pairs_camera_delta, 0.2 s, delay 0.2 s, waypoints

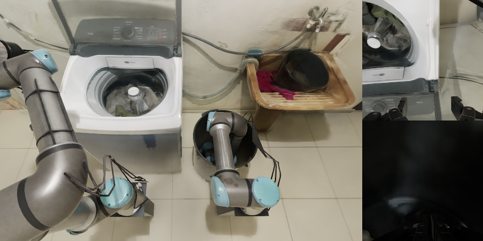R 298 445 1608, 29 81 51, -84 47 -28, 9. L -568 -260 762, 6 -26 96, -99 -9 4, 69. Camera 1681, 1 -49 -87

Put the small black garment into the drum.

R: position x=-11 y=-78 z=-84 rotation rx=+0.2 ry=-0.1 rz=-0.1 grip=-9 | L: position x=+0 y=+0 z=-1 rotation rx=+0.0 ry=+0.1 rz=-0.1 grip=+1
